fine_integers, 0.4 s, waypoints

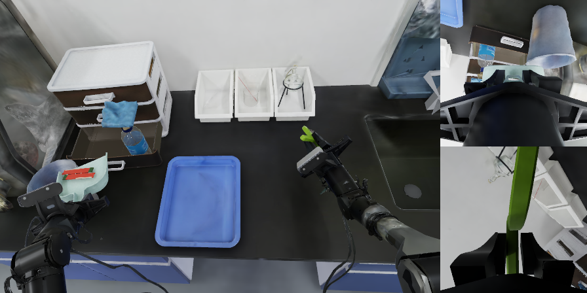R 477 -187 211, 95 29 -12, -29 65 -70, 16. L 235 404 281, 72 32 -62, -44 90 -5, 26. Camera -8 -4 852, 58 11 -81, 7 -99 -9
47737,-18721,21089,-8799,14567,-3624,1599,23456,40360,28103,-5370,21746,1890,2590

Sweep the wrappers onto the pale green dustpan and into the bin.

46720,-17852,19697,-9369,14461,-3699,1021,22014,45381,28202,-7458,21733,3323,0
